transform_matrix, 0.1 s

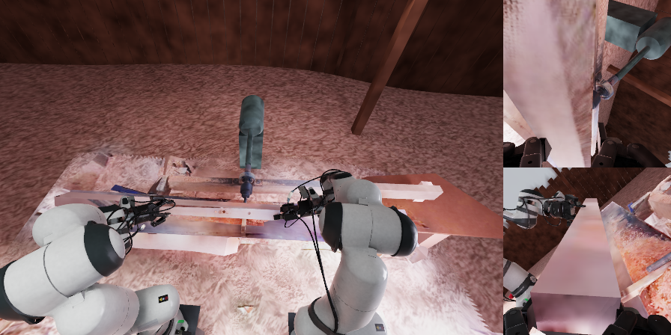R 435 -124 180, -16 96 -22, 76 -2 -65, 77. L 438 354 183, 58 -65 -49, 64 1 76, 50. Camera -89 -41 1150, 63 3 -77, 6 -100 1
right matrix: 0.633 0.758 -0.159 0.435 0.271 -0.024 0.962 -0.124 0.725 -0.652 -0.221 0.180; gripper: 0.077
left matrix: 0.492 0.645 0.585 0.438 0.762 0.006 -0.648 0.354 -0.421 0.764 -0.488 0.183; gripper: 0.050

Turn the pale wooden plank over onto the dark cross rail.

right matrix: 0.307 0.941 -0.140 0.429 0.448 -0.013 0.894 -0.113 0.840 -0.337 -0.425 0.143; gripper: 0.049
left matrix: 0.615 0.298 0.730 0.449 0.765 0.000 -0.644 0.377 -0.192 0.955 -0.228 0.221; gripper: 0.023
